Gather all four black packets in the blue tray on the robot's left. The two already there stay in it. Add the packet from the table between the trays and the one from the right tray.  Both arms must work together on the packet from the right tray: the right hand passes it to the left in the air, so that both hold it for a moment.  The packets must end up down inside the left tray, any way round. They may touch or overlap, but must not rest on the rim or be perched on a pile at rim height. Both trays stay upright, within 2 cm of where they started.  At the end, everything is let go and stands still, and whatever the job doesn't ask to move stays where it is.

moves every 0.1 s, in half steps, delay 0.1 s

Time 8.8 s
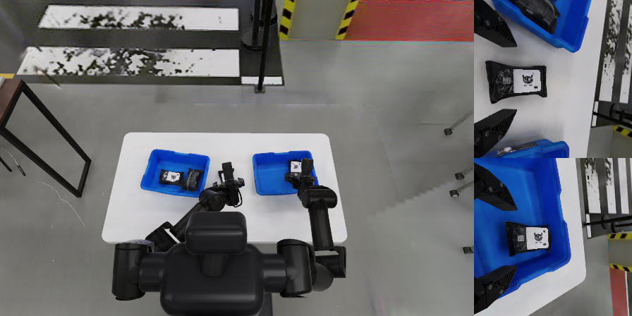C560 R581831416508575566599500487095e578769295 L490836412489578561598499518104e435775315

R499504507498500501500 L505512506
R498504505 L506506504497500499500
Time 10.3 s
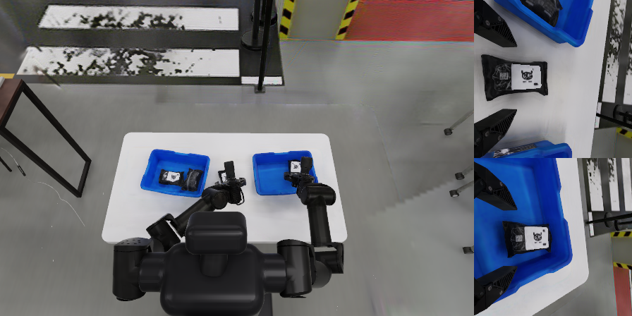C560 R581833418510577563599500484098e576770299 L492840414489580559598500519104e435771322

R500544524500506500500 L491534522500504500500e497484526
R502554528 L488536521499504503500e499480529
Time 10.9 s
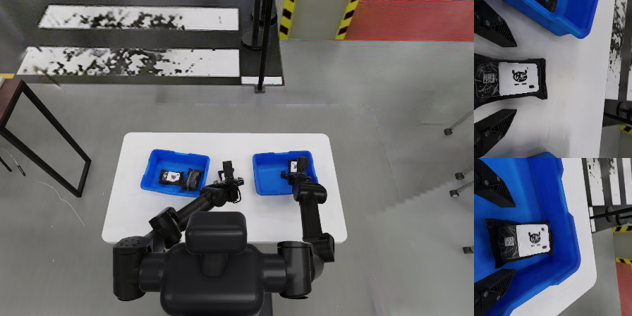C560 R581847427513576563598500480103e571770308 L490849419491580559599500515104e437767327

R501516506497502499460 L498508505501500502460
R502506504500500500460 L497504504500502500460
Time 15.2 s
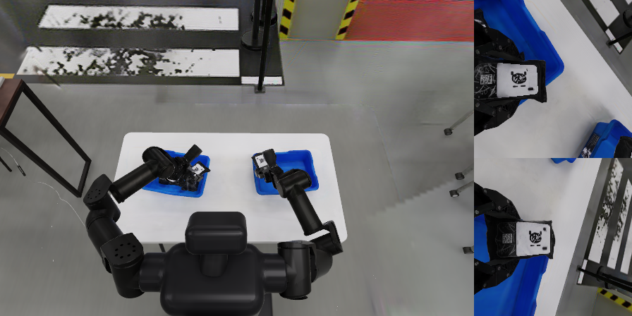C560 R536824423482576562593492536064e577765310 L450825417525590536570509429066e387737338

R430500493503474496490 L451502495499536512490
R429500492501474497490 L450508493498536510490
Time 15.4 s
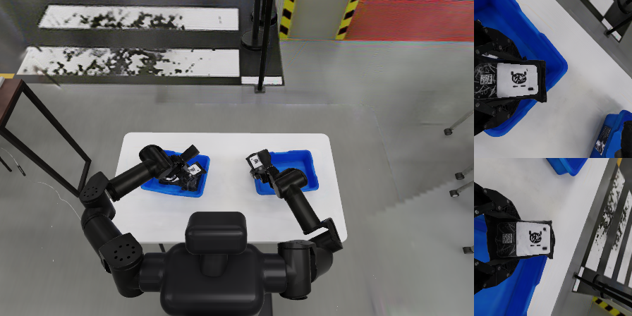C560 R529824422478576561589491544064e577765312 L446824417527591532559511420066e384733338

R433498494503476496490 L451510495498536510490
R433500494503476496490 L446514495499534512490
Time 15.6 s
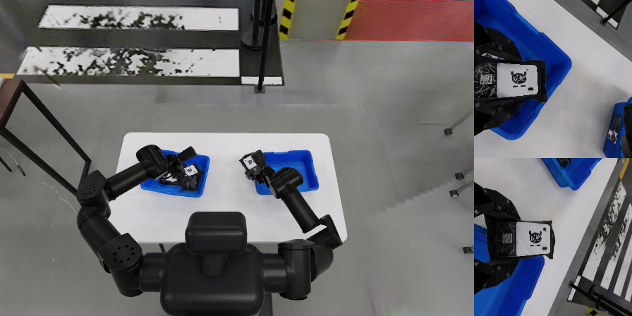C560 R522824422473576560585490552064e576764314 L442825416528592528547512413066e382730338

R431502491501476497490 L446514495501534511490e483494488
R430500493501476497490 L446516493501536511490e482498486
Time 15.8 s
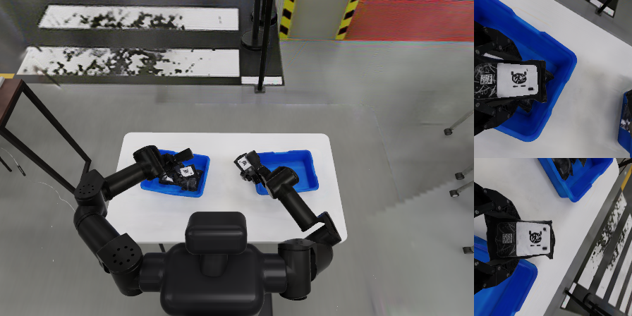C560 R515824421469576558580488559064e576763316 L437825416529593524535514407066e381728337

R428500492503476496490 L447518492501534511490
R430500493504476498490 L447516492503534510490
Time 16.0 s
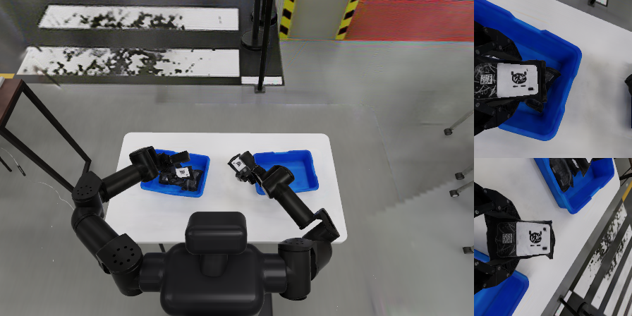C560 R509824420465576555575487565064e574762318 L432827415529594521521515403066e379728336

R429502492502476499490 L445514495503534510490
R434502492503476496490 L442516494503534510490
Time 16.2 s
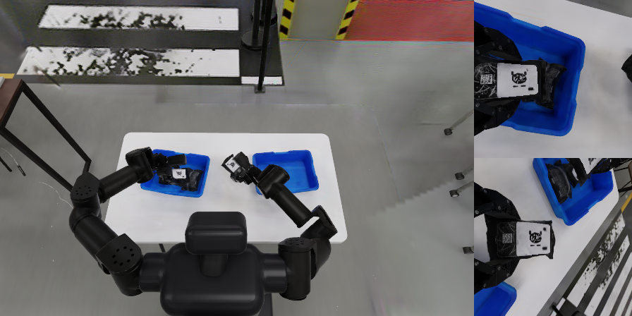C560 R501824419461575553569486571064e573762321 L428828415528594518507517402066e378727335

R432500492503476496490 L445514495504534509490
R432502492502476499490 L446520495504530509490
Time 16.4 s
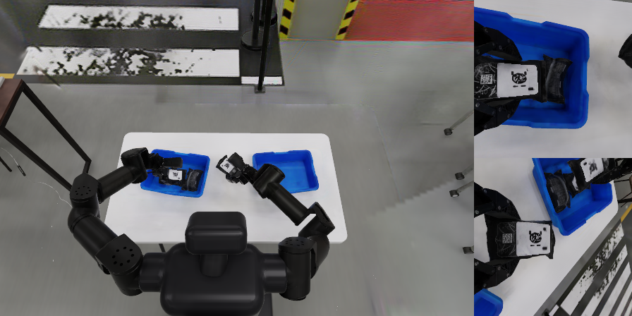C560 R495825419457575550562485577064e571761323 L423829414528595516494519402066e377727335

R430500493502476499490 L454524496502528508490
R432502492504476498490 L469532495501518506490
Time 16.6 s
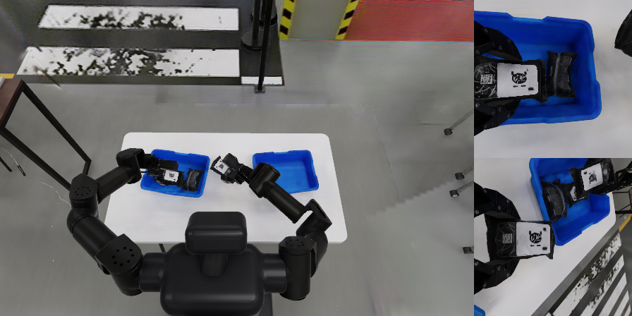C560 R488825418453575547556484582064e569760326 L418831414527595515482520404066e377727334

R429500492504476498490 L480540496500508504490
R433504490503476496490 L490534494499502503518
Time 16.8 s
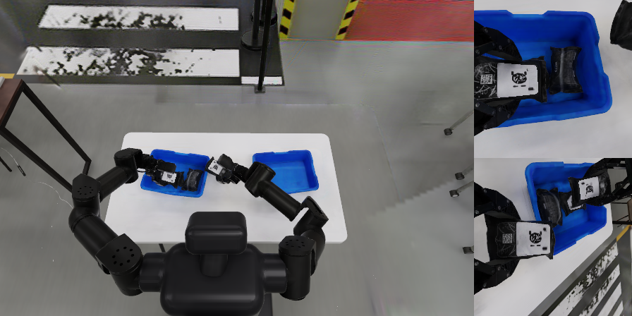C560 R481825417450575543548483586064e566759328 L416833414526595514476520405066e378728335

R432500492504476498490 L494522496498500501518
R437502494504478498490 L495512498500500500515
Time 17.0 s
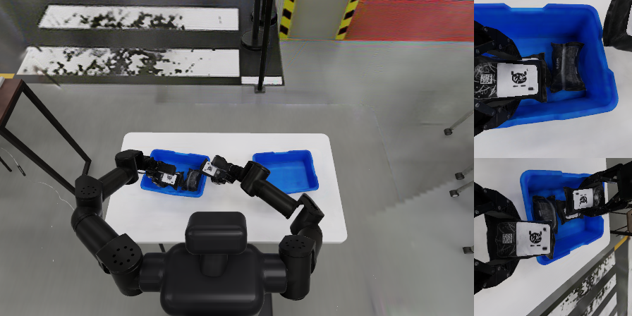C560 R474825416447575540541481589064e563759331 L416836414526596513476520405072e379730336

R442502494502480499490 L496508495500500500507
R460488495502486499490 L495488494
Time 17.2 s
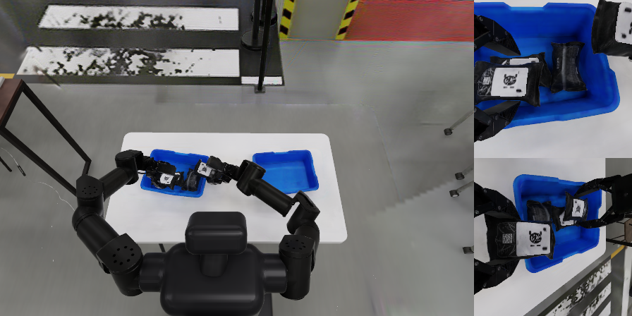C560 R468825415444574536534480592064e560758333 L416837414526595514476520405082e380730336

R477476498502492499490 L493470495
R488454499 L492442497
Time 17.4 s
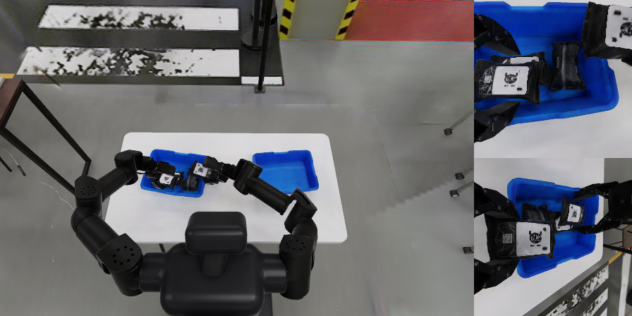C560 R465823415443574534530480593064e558757335 L415835413526596513476520405083e378729335

R492440497 L494422496
R496446502 L496432500e472480478
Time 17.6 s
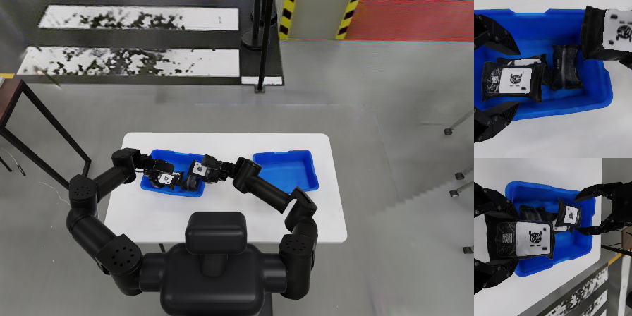C560 R464819415443575534529480594064e559756336 L414829413526596513476519405083e376726333

R496462502 L498454501e483492484
R497484499 L500484496
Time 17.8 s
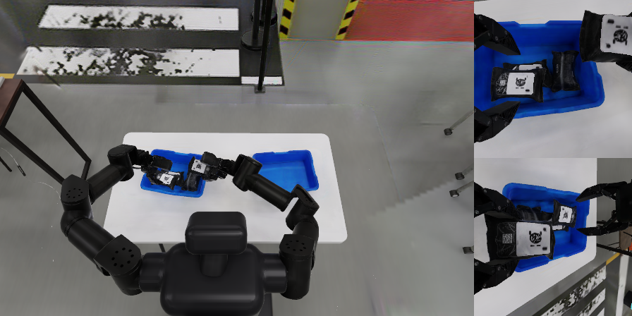C560 R463814415442574534529479594064e559754337 L414822413526596513476520405083e373724331

R497492499 L498498496
hold
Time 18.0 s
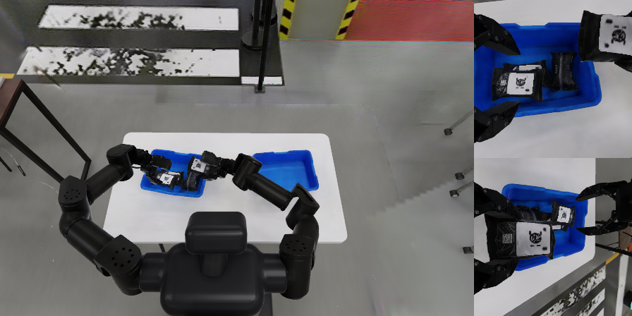C560 R463813415442574534529479594064e560754337 L414821413527595513476520405083e372723331

hold
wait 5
R498500501502498499490 L508496498501500497520
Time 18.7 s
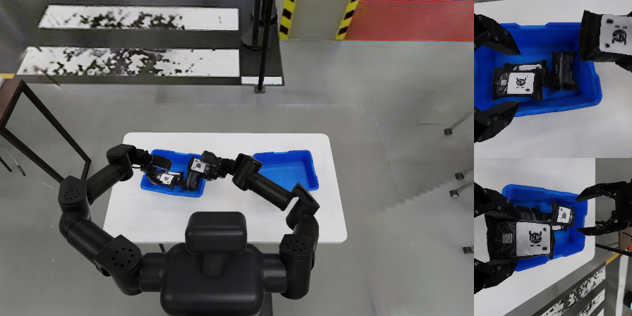C560 R463813415442574534529479594064e560754337 L414821413526596513476520405083e372723331

L517490499502500495520
R494502501508498498490 L538480502506500488516
